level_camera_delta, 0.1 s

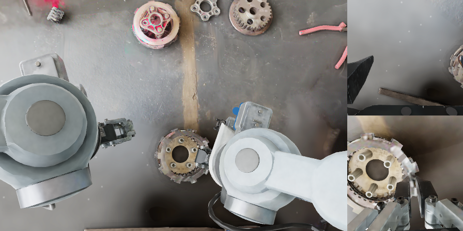R 137 645 -12, 0 100 0, 95 0 -31, 9. L -87 561 23, 0 100 1, 95 0 31, 101. Camera 699, 10 99 13, 100 -10 0

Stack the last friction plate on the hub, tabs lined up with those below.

R495500500500501500491 L499499501500500500501
